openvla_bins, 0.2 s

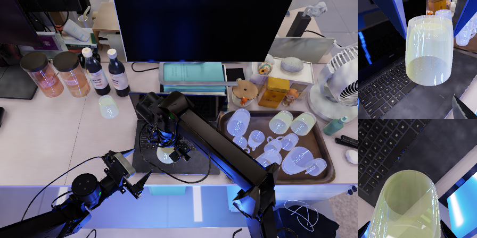R -32 85 738, -2 41 91, 65 70 -29, 59. L -120 133 742, 70 -49 53, 68 69 -25, 85. Camera 847, 2 -51 -86

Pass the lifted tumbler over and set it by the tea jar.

122 131 128 129 126 128 52 129 129 127 128 129 130 250
